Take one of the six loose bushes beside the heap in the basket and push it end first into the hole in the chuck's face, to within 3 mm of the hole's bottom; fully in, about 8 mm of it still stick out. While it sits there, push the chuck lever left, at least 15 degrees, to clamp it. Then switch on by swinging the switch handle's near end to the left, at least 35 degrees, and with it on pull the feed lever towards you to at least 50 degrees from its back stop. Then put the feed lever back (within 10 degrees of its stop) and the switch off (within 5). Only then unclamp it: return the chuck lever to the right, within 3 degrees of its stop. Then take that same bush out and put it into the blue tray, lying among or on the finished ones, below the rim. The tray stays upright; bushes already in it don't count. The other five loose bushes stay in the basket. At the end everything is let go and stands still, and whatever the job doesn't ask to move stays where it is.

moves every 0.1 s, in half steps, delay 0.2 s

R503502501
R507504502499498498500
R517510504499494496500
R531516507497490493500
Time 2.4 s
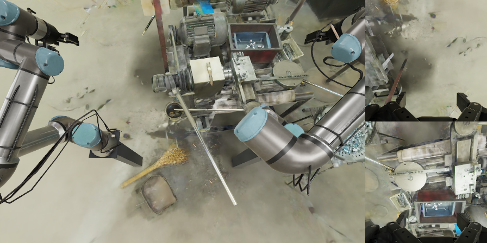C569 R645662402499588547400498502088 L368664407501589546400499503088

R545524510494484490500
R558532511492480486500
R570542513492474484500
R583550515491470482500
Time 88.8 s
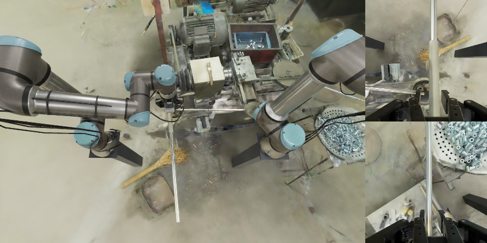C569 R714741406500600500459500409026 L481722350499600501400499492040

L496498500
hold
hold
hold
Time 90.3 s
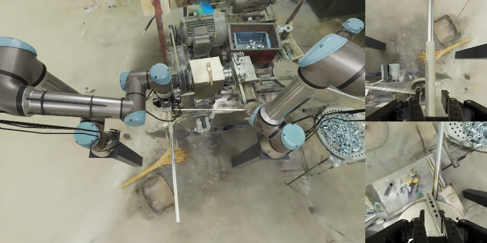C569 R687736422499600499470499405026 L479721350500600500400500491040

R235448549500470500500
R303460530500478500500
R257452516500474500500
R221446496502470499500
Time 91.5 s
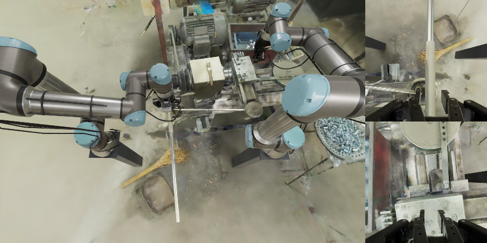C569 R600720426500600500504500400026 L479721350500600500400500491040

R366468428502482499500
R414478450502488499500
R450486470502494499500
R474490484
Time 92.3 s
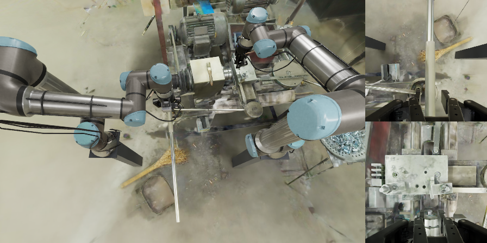C569 R574715413500600500515500401026 L479721350500600500400500491040

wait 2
R499506498 L500510500
R497516499 L499522498
R497524499 L499534498
R496532500 L497544499
R496532500 L499542498
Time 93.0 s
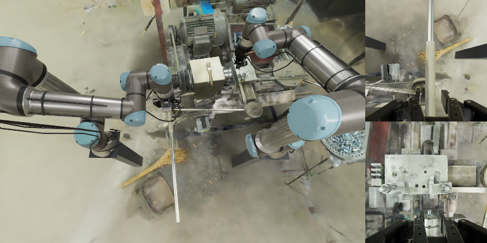C569 R574715413500600500515500401026 L479722350500600500400500491040

R496534500 L498544501
R496536500 L500546500
R496538500 L498548501
R496538500 L498550501
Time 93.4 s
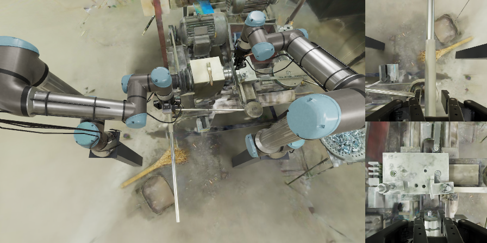C569 R573719413500600500515500401026 L479727350500600500400500491040

R496534500 L498542501
R496532500 L498544501
R496530500 L500544500
R496528500 L500546500
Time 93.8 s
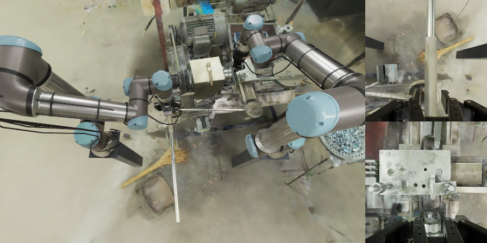C569 R573723413500600500515500401026 L479733350500600500400500491040

R496526500 L500544500
R496528500 L502532499
R496532500 L506522500
R496534500 L509512501500496500500
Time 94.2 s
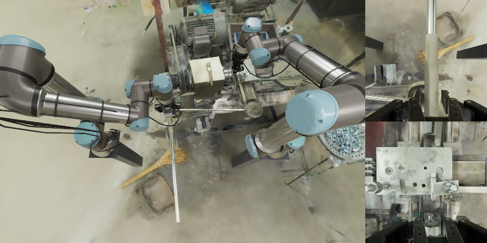C569 R573726413500600500515500401026 L479738350500600500400500491040

R496534500 L513506501
R496532500 L518504502500492500500
R496530500 L525500503500490500500
R496528500 L532500505500486500500
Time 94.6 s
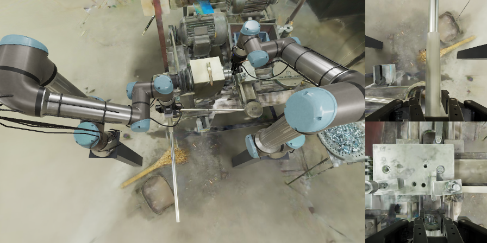C569 R572730412500600500515500401026 L479740350500600500400500490040

R496526500 L539500506500484500500
R496520500 L544500508500480500500
R497514499 L547500510500480500500
R497508499 L549500511500478500500
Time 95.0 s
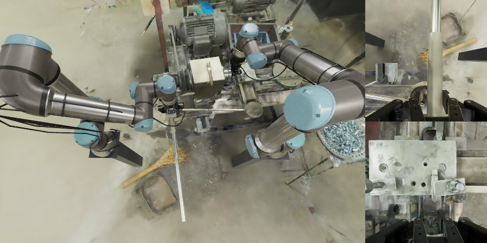C569 R572733412500600500515500401026 L483740351500600500401500486040

R497504499 L540500508500482500500
R500504500 L540500510500482500500
L540500510500482500500
L544500513500482500500
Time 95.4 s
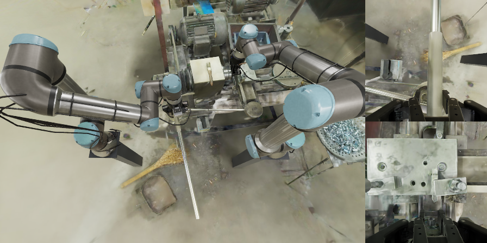C569 R571734412500600500515500401026 L488740352500600500403500477040

L537500511500484500500
L537500513500484500500
L538500515500482500500
L543498515500480500500
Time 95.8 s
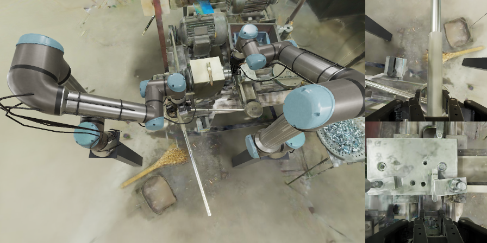C569 R571734412500600500515500401026 L493740353500600500404500471040

L536498514500484500500
L536498516500482500500
L539500517500482500500
L540500519500480500500
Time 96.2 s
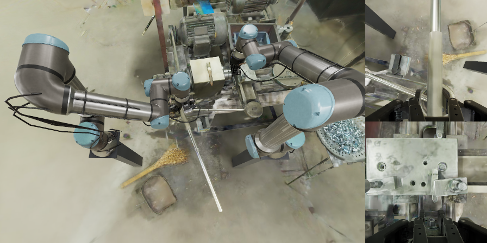C569 R571734412500600500515500401026 L497740354500600500407500464040

L534500517500484500500
L524500512500488500500
L516500507500492500500
R499498498500500500474 L508488503
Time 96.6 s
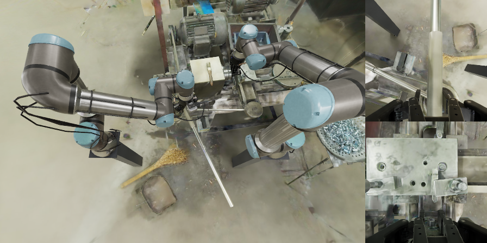C569 R571734412500600500515500401026 L502740356500600500410500457040

R499498498500500500474 L501476502
R499498498500500500474 L500476500
R500498500 L497468499
R500498500500500500481 L497462499500502500500
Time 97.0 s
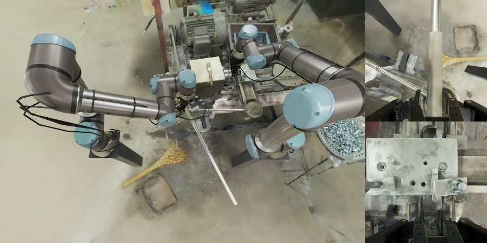C569 R571734412500600500515500401022 L503739357499600500411499455040

R499500498500500500486 L497460499
R500500500500500500486 L497458499
R498500501500500500486 L497458499
L497460499
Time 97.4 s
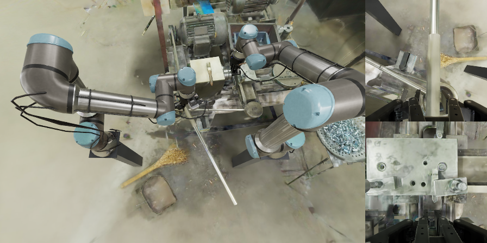C569 R571734412500600500515500401014 L503735357499600500411499455040

L499464498
L499466498
L499470498
L499472498
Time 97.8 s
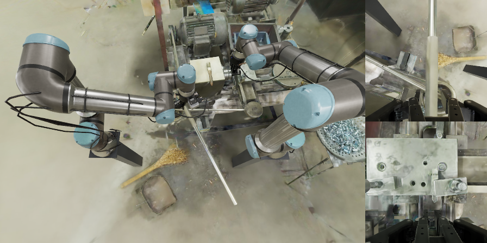C569 R571734412500600500515500401014 L502731357499600500410499456040

L500474500
L502478499
L502480499
L502482499
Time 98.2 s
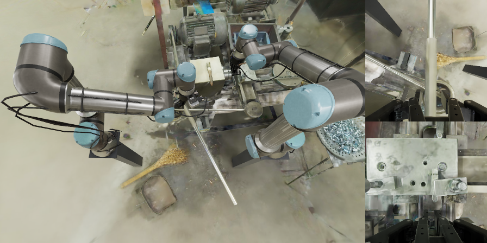C569 R571734412500600500515500401014 L502727357499600500410499456040

L502482499
L500484500
L500486500
L500486500
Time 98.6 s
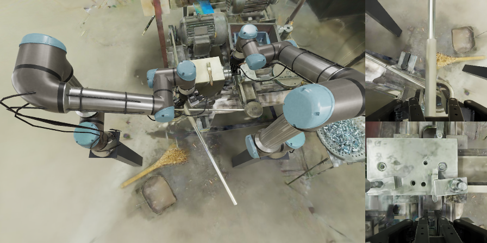C569 R571734412500600500515500401014 L502725357499600500410499456040

L500488500
L502488499
L502488499
L502488499499502498500
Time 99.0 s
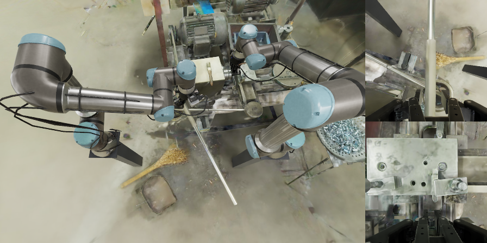C569 R571734412500600500515500401014 L502724357499600500410499456040

L500490500
L500490500
L500490500
L500490500
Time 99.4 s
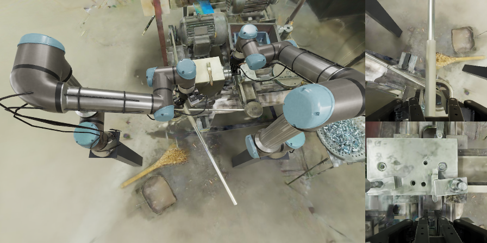C569 R571734412500600500515500401014 L502723357499600500410500456040

L500488500
L500490500
L500492500
L500494500
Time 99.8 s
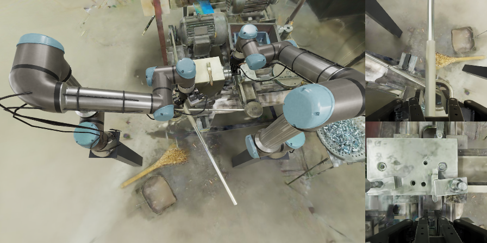C569 R571734412500600500515500401014 L502722357500600500410500457040

L500496500
hold
hold
hold
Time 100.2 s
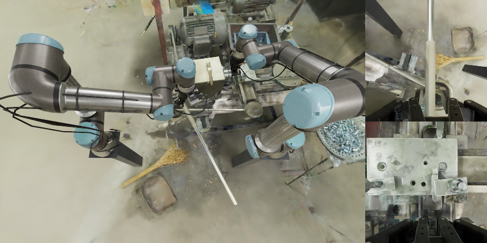C569 R571734412500600500515500401014 L502721356500600500410500457040

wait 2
R502500499
R504498499
R506498500
R508500499
R511500500
R511500500
R509500501
R509498501
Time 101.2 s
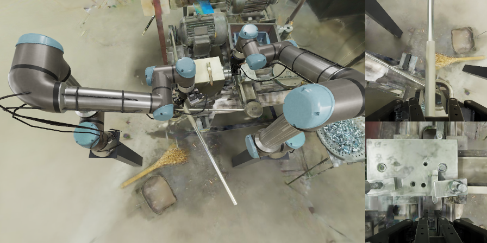C569 R572734413500600500515500401014 L502721357500600500410500457040

R509498501
R509498501
R509498501
R509500501
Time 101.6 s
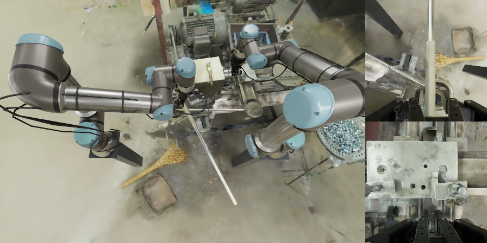C569 R573734413500600500515500401014 L502721357500600500410500457040

R509500501
R511500500
R508500499
R508498499
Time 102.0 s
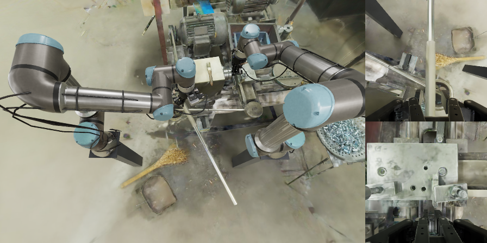C569 R574734413500600500515500401014 L502721357500600500410500457040

R506498500
R504498500
hold
hold
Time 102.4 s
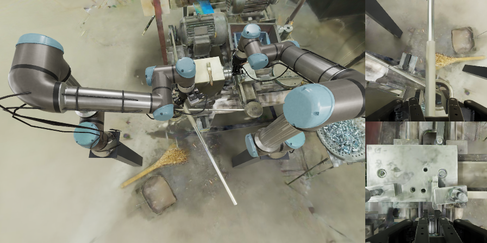C569 R575734413500600500515500401014 L502721357500600500410500457040

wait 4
R502498499
R502492499
R502484499
R502470499
R501456502
R501430504
R501408504
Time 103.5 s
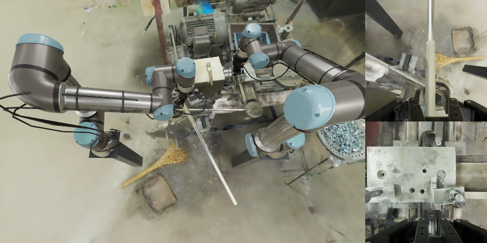C569 R575733413500600500515500401014 L502721357500600500410500457040

R501384504
R503366503
R503360501
R503358501
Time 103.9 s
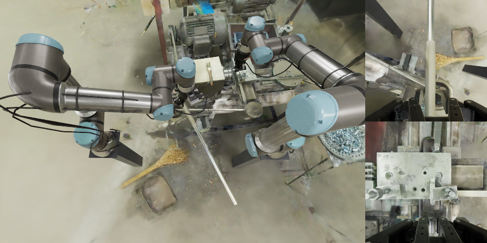C569 R575723413500600500515500401014 L502721357500600500410500457040

R503390501
R501424502
R501456502
R501478502
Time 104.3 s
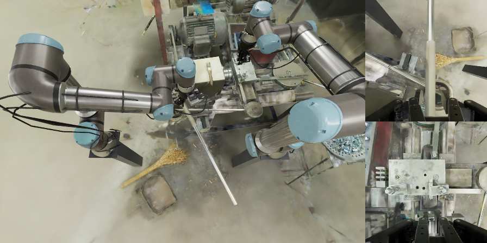C569 R576707413500600500515500401014 L502721357500600500410500457040

R501488502
R501494502
R501496502
hold
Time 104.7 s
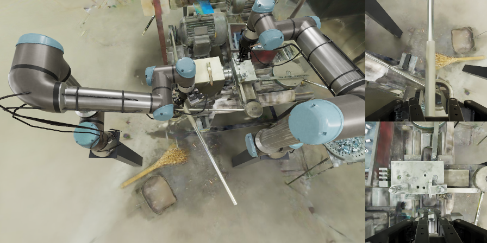C569 R576703413500600500515500401014 L502721357500600500410500457040

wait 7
R500502504498502501490
R501502519498508501490
R505504539498520501490
R509508565500532500490
R514512591500546500490
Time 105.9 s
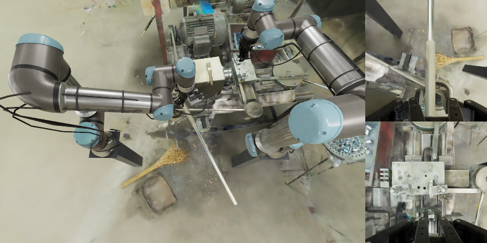C569 R576703414500600500514500401014 L502721357500600500410500457040

R521518619500560500490
R528526642500572500490
R538536661500584500490
R546546677500592500490
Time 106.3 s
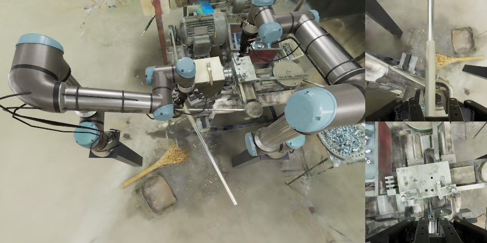C569 R577704424500600500497500400014 L502721357500600500410500457040

R556558691500598500490
R565570698500604500490
R573582701500608500490
R580594698500608500490
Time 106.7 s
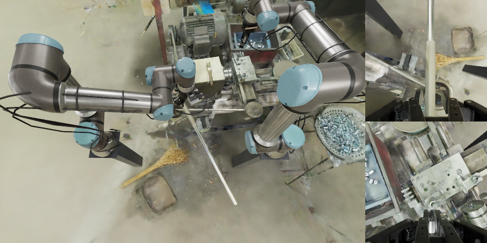C569 R583709444500600500461500408014 L502721357500600500410500457040

R586602692500608500490
R590610684500606500490
R591614671500602500490
R591614655500596500490
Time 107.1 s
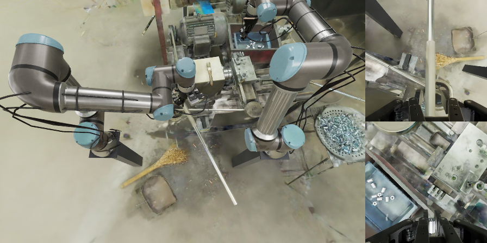C569 R592719468500600500425500434014 L502721357500600500410500457040

R587612638500590500490
R581604618500580500490
R571594599500568500490
R559578578500554500490
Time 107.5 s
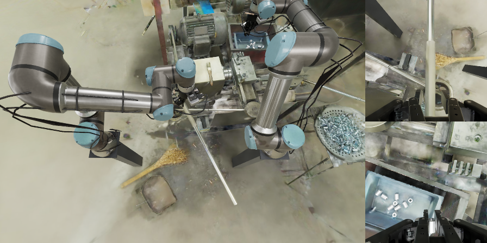C569 R602732487500600500405500470014 L502721357500600500410500457040

R544560556500540500490
R529540536500526500490
R517524521500514500490
R509514512500508500490
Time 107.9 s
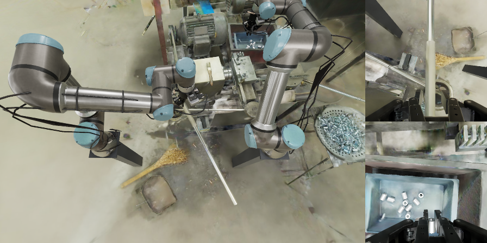C569 R610741497500600500400500494014 L502721357500600500410500457040

R504508505
R503506501
R503504501
R500504500
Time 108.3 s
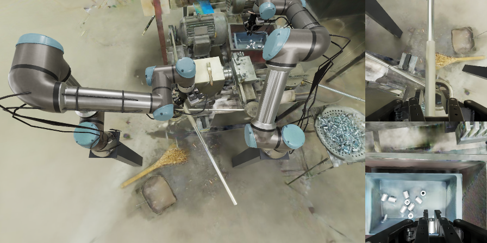C569 R611743499500600500400500498014 L502721357500600500410500457040

R500504500
R500504500
R500504500
R500504500
R500504500
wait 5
R500512500
R498524501
R498536501
R496542501
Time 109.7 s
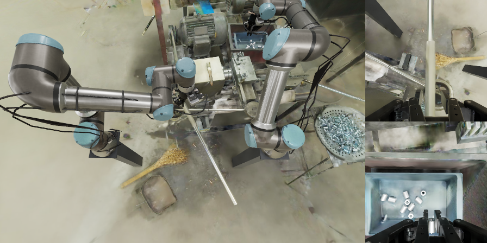C569 R611744499500600500400500499014 L502721357500600500410500457040

R496546501
R496538501
R496540501
R496540501
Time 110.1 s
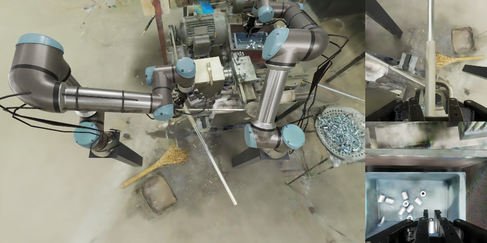C569 R611749499500600500400500499014 L502721357500600500410500457040

R496544500
R496546500
R496548500
R496540501
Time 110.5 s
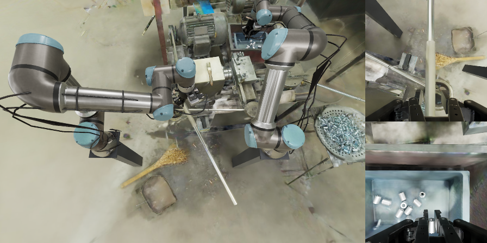C569 R611754500500600500400500499014 L502721357500600500410500457040

R496540501
R496542501
R496544501
R496548501
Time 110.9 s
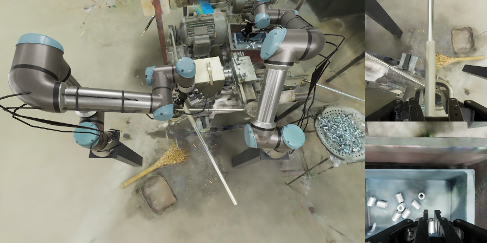C569 R611759500500600500400500499014 L502721357500600500410500457040

R497540499
R497540499
R497540499
R498542501
